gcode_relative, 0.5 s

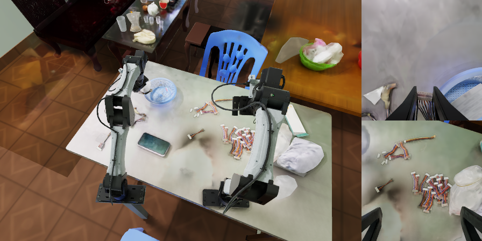R 273 -275 311, 49 -1 -87, -1 -100 1, 97. L 527 228 89, 20 21 -96, 80 -59 3, 20. Camera -187 -35 956, 52 2 -85, 5 -100 1

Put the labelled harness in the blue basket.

T1 G91 G1 X0.0 Y0.0 Z0.0 A0.0 B0.0 C0.0 S98.1
T2 G91 G1 X21.7 Y-53.9 Z-15.7 A1.0 B-1.3 C-20.2 S14.8
